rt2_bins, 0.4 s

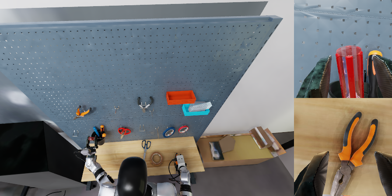R 208 -297 80, 62 0 -78, 14 -98 11, 54. L 329 331 299, 88 0 47, -3 -100 5, 45. Camera -47 -51 1145, 66 -1 -75, -2 -100 -1

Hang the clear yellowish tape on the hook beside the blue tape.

0 133 166 122 134 143 136 117 117 128 125 128 128 128 111
